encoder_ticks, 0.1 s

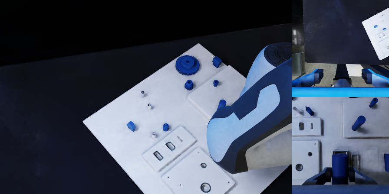R joints 4 17 -4 -151 6 168 13, 417 -257 58, -1 0 -100, 44 -90 0, 32. L joints 0 -38 1 -160 0 119 46, 321 258 307, -4 0 -100, 0 -100 0, 78. Camera 128 27 750, 54 -13 -83, -23 -97 0
2093,2246,2006,329,2117,3962,2199,32,2052,1616,2059,233,2053,3407,2573,78

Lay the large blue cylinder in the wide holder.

2091,2252,2007,333,2117,3965,2197,0,2052,1616,2059,233,2053,3407,2573,78
